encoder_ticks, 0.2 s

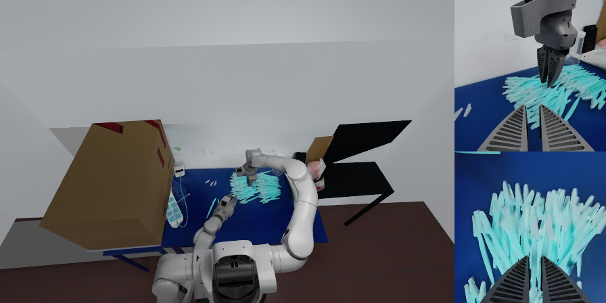R joints 30 -29 -127 -81 37 -34 54, 557 -170 42, 0 0 -100, 99 11 0, 19. L joints 94 11 30 -145 3 59 0, 443 -49 100, 75 -43 -50, -50 -87 0, 20. Camera -129 22 1303, 61 -4 -79, -8 -100 -1
2392,1719,607,1123,2471,1667,2662,19,3115,2169,2389,401,2088,2719,2049,20

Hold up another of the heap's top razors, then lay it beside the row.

2382,1721,610,1127,2476,1658,2653,19,3115,2169,2389,401,2088,2719,2049,22
